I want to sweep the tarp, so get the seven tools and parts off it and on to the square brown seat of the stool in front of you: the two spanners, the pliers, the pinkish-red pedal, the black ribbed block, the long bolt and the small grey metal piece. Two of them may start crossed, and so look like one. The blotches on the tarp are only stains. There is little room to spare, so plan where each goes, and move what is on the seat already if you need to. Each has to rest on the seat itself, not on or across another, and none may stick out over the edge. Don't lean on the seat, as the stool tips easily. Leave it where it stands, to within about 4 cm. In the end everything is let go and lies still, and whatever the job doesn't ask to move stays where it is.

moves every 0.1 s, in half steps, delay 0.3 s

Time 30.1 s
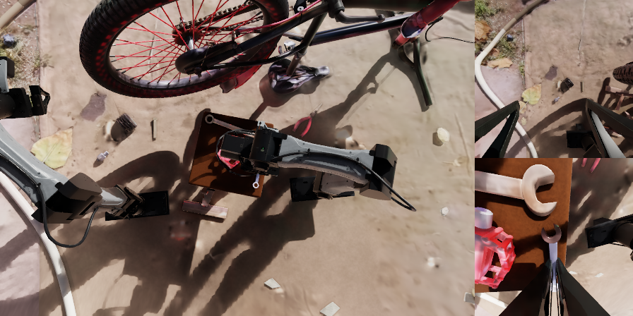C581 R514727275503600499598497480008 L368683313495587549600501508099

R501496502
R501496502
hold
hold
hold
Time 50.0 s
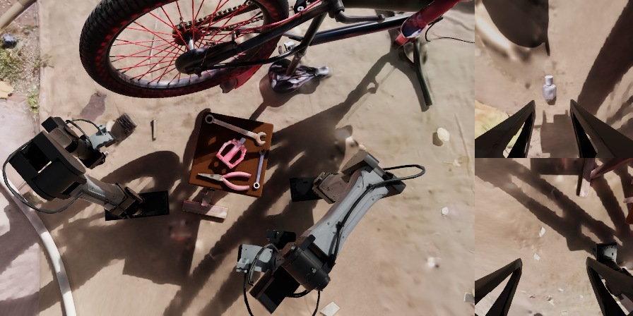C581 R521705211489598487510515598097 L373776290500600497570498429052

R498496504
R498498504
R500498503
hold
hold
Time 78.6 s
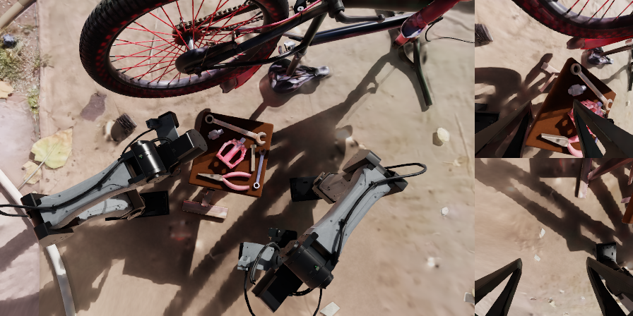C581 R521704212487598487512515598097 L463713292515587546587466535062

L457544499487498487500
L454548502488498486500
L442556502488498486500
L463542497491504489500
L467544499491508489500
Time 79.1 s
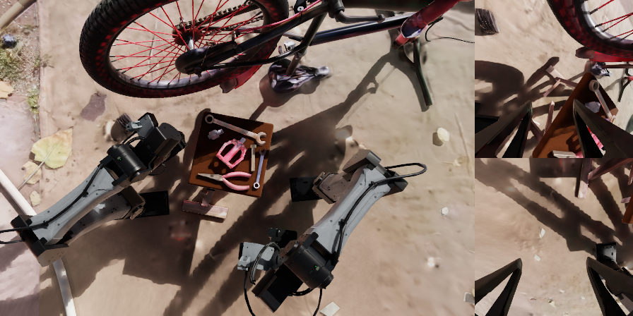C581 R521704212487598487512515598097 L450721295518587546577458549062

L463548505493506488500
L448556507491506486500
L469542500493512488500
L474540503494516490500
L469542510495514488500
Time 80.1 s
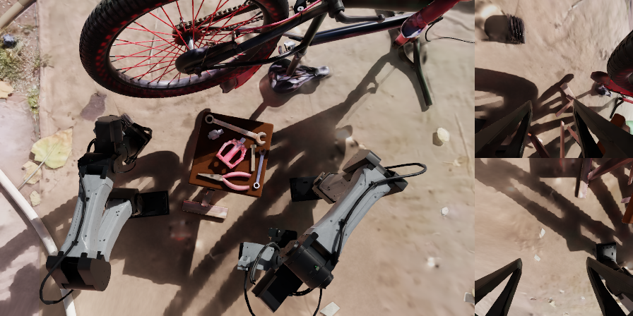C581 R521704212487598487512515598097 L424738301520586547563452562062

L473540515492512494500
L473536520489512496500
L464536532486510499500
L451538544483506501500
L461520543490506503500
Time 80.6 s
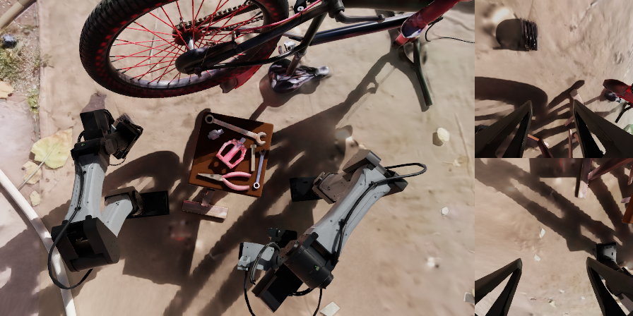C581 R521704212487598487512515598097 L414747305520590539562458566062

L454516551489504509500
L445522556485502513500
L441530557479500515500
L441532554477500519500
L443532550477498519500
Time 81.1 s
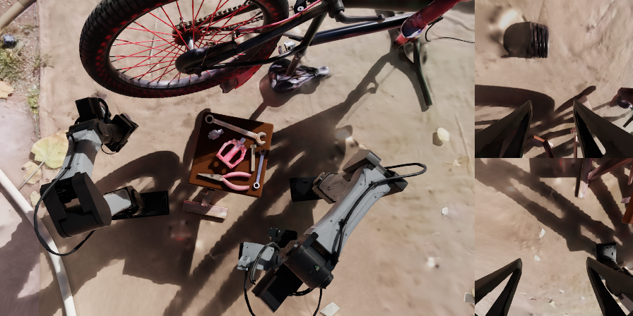C581 R521704212487598487512515598097 L407755311519595525563469571062

L451530544477498516500
L463522528482498513500
L472522523486498509500
L480524519490498506500
L486528517490498503500
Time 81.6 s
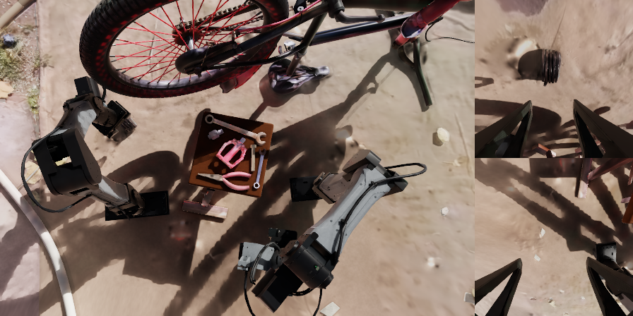C581 R521704212487598487512515598097 L396762320508599510565487575062

L490526516491500502500
L491522518
L493520519496500501500
L493520516
L494520518496500501500
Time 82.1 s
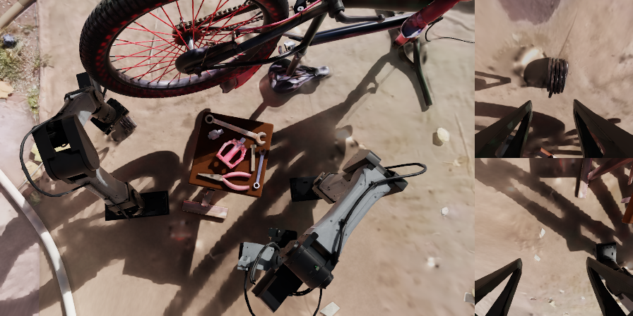C581 R521704212487598487512515598097 L393767322503600503564496576062

L494518518
L497512518
L498508517
L498506517
L500506516
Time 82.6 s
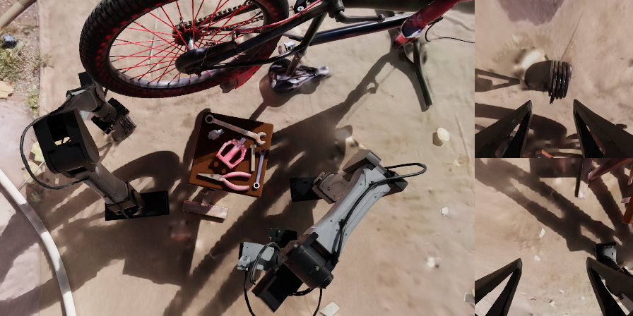C581 R521704212487598487512515598097 L392770323502600499564500577062

L500506516
L502506512
L502504506
L503502503
L503500503
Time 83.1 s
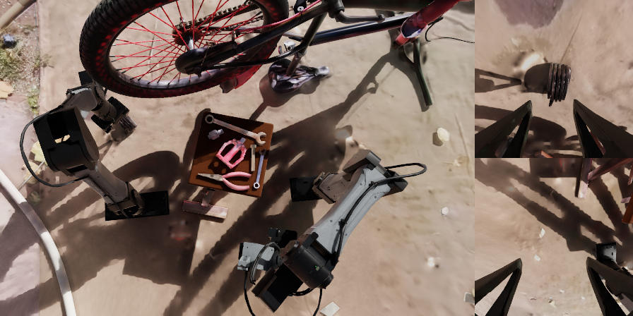C581 R521704212487598487512515598097 L391770324501600499564500577062

hold
hold
hold
hold
L507510505500508500500
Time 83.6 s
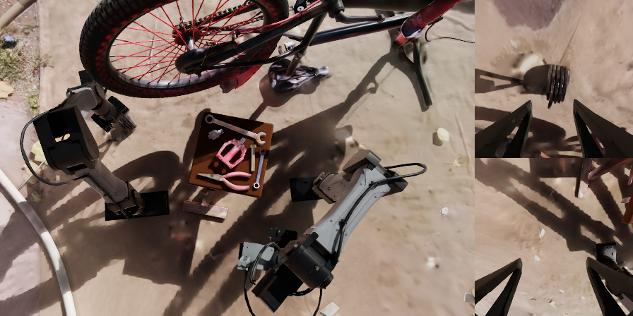C581 R521704212487598487512515598097 L391770325501600499564500577062

L512520508500516500500
L511532507497516500500
L506534501497512500500
L500526497497508500500
L501520494500506500500
L502520493
L503522487497506500500
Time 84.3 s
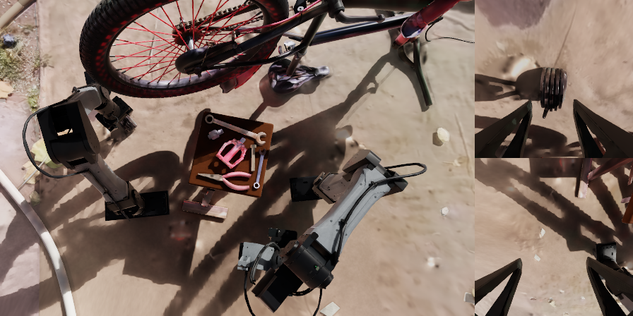C581 R521704212487598487512515598097 L392775326501600499568500574062

L506526479493506498500
L506524476493506498500
L506524476493504498500
L506524476493504498500
L507522474493504498500
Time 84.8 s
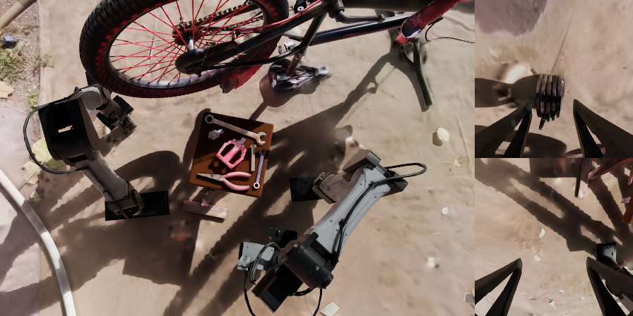C581 R521704212487598487512515598097 L392778329500600502568498573062

L507516474493504498500
L507512474493504498500
L507512474493504498500
L507512474493504498500
L507512474493504498500
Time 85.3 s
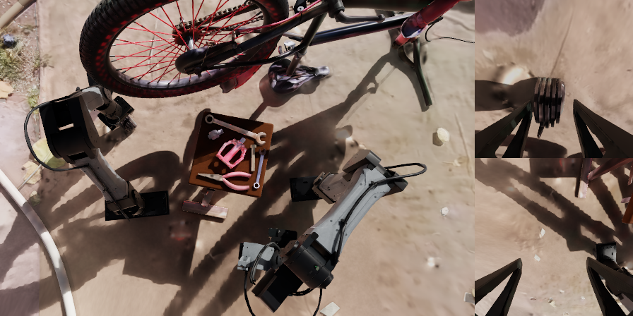C581 R521704212487598487512515598097 L392780329500600502568498573062

L506508479494504499500
L503504487
L502502493
hold
hold
hold
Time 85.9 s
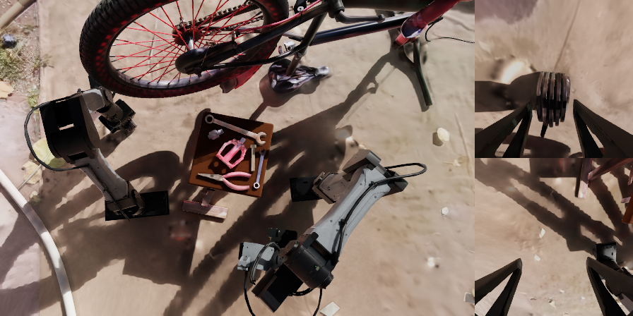C581 R521704212487598487512515598097 L392782326501600499569500572062

hold
L500498503500500500460
L498498501500500500460
L500498503500500500461
L498498501500500500465
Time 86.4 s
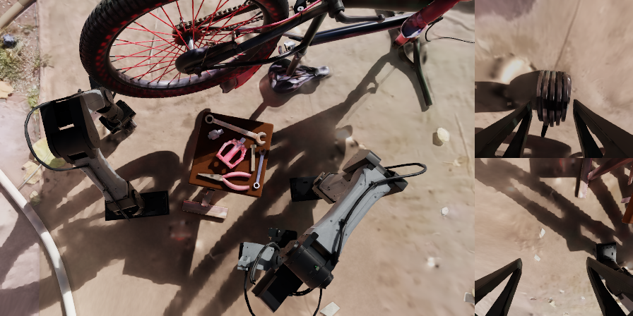C581 R521704212487598487512515598097 L393782326501600499570500572051

L498498501500500500465
L498498501500500500465
L507472489505502493490
L514446476511506488490
L531426450522512479490
L542412441532516473490
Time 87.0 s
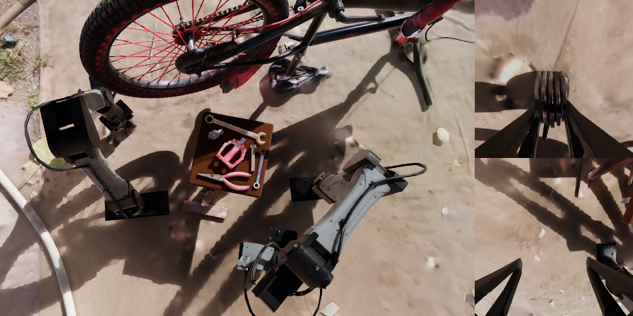C581 R521704212487598487512515598097 L393782325502600499570500571036

L557414431534520475490
L570418428533526477490
L582418429528528487490
L586420431525530495490
L588418440523530502490
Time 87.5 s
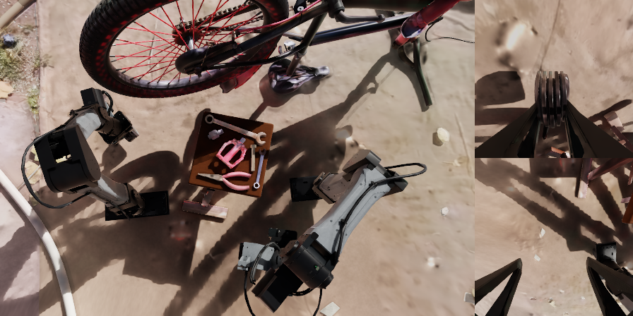C581 R521704212487598487512515598097 L401769312513599510575483564036

L585418442518528506490
L580414449514524507490
L572412453509518511490
L567400470509514511490
L565382493512512508490
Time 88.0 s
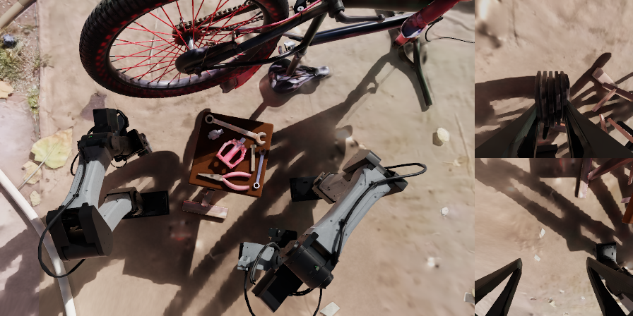C581 R521704212487598487512515598097 L420751295519597518588475540036

L565376503509512505490
L568376506507512502490
L577384508503514503490
L587394508499518506490
L587418508499518508490
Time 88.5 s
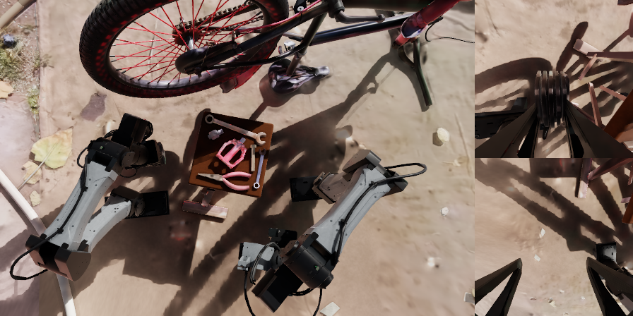C581 R521704212487598487512515598097 L436731285517598513596480518036

L582438507501514510490
L573448504501514510490
L576458504502514512490
L579470504500516513490
L573478504500516513490
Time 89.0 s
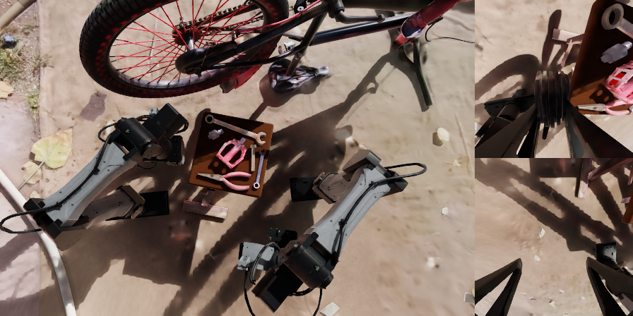C581 R521704212487598487512515598097 L455716284512599503599488498036

L545482507502506506490
L530496508504502502490
L525506508504502502490
L529512507503504503490
L528512508
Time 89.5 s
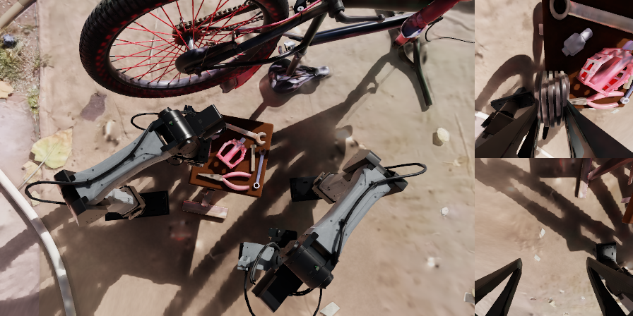C581 R521704212487598487512515598097 L469713282503600497599497485036

L520502512507500499490
L512500511507498496490
L509504511506498498490
L505508509506498498490
L499514506
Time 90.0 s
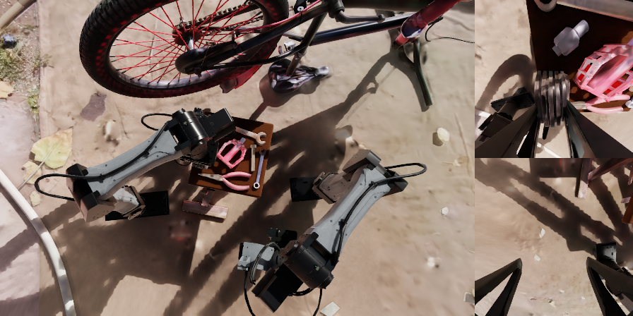C581 R521704212487598487512515598097 L473717282499600495598500481036

L497518505
L495516504
L495510504
L495504504
L498500504
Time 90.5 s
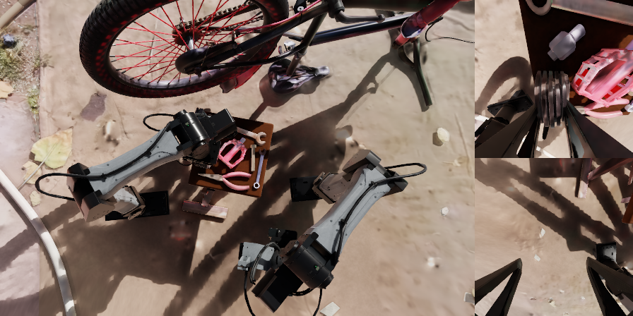C581 R521704212487598487512515598097 L474720282501600496598499481036

L498498504
L498498504
L497498505
L497498505
L497498503
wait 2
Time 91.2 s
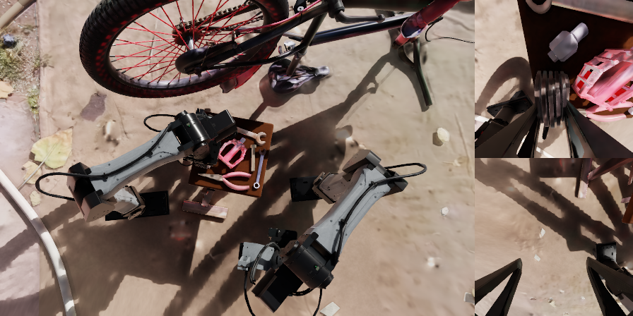C581 R521704212487598487512515598097 L474721283500600497598500481036

L500496500
L500496500
hold
hold
hold
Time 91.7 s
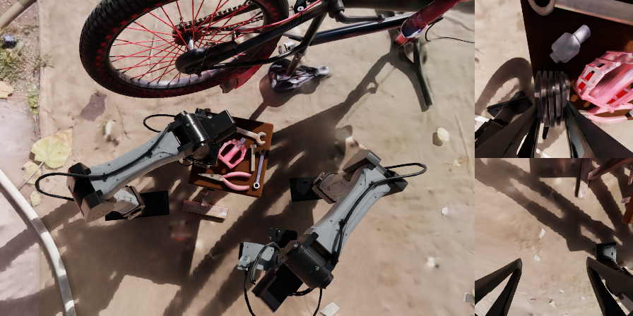C581 R521704212487598487512515598097 L474721283500600498598500482036

hold
L500502500
L500506500
L500506500500500500514
L499504498498500501510
L500502500500500500508
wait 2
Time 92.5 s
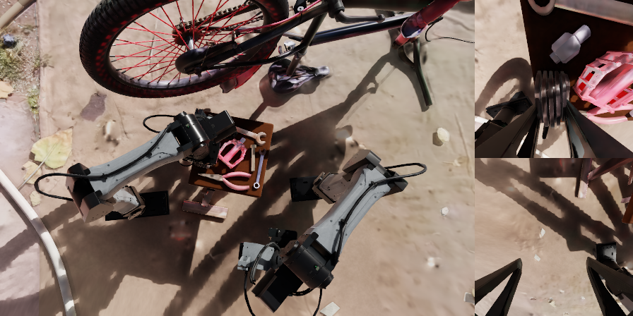C581 R521704212487598487512515598097 L474721283500600498598499482041

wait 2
L499486498
L500468500
L501440502503500500540
L508416506507500496540
L505412509522500492531
L499416511534500490514
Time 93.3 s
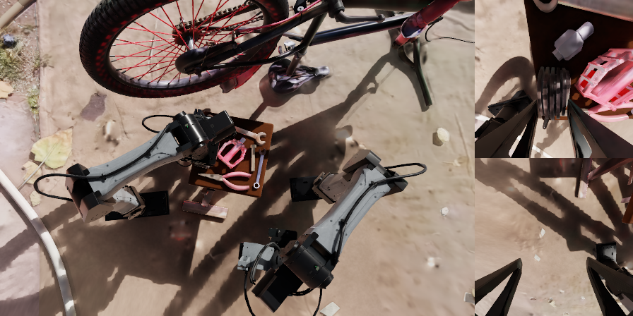C581 R521704212487598487512515598097 L473719282499600498598501482056

L486426509542498491506
L479428512549496490500
L473432515552496490500
L467436517552494493500
L473458517537494498500
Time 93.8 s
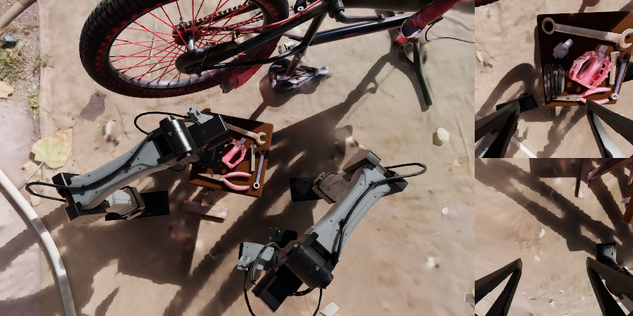C581 R521704212487598487512515598097 L472705282504599514598499480098

L483480517523494502500
L492498515509494505500
L498504510504496505500
L499504506
L499506506
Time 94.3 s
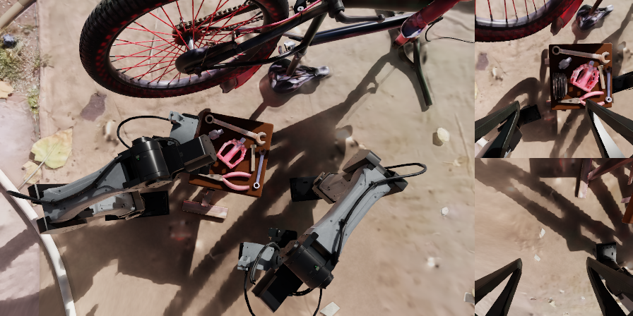C581 R521704212487598487512515598097 L467694282510592537598497480098

L501506504
L500504503
L501504502
hold
hold
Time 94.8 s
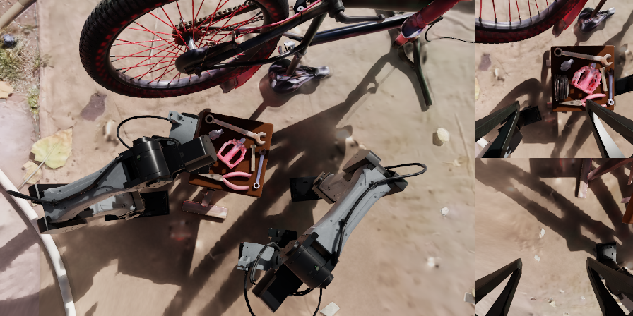C581 R521704212487598487512515598097 L467695283508592539598499482098

hold
hold
hold
hold
hold
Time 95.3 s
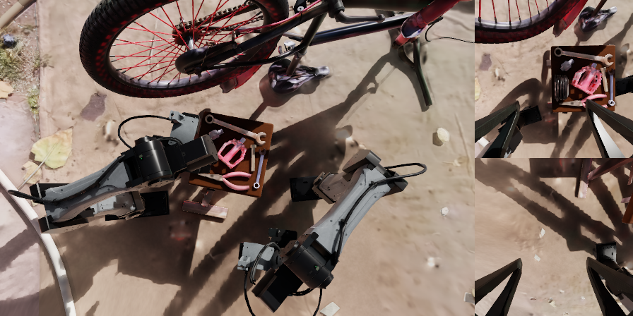C581 R521704212487598487512515598097 L467695283508592539598499482098

hold
hold
hold
hold
hold
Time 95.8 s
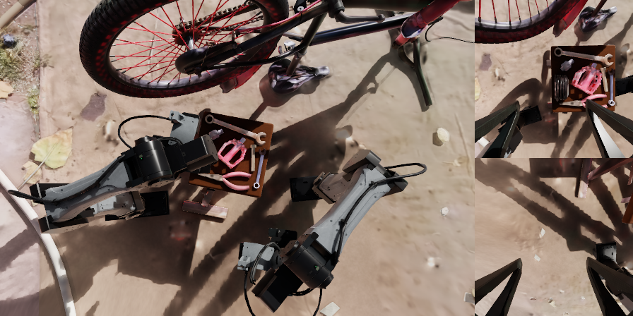C581 R521704212487598487512515598097 L467695283508592539598499482098

hold
hold
hold
hold
hold
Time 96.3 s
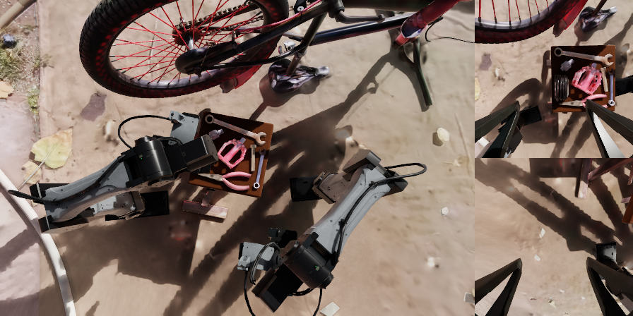C581 R521704212487598487512515598097 L467695283508592539598499482098

done
